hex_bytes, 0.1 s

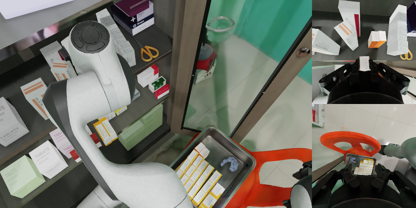R 394 696 113, -1 100 0, -57 -1 -82, 85. L -197 591 428, -24 90 36, 76 -6 65, 26. Camera 1164, 0 87 50, 100 0 0

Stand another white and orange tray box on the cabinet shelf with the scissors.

80080080080080080000283F80083B7FD8117FFFFF
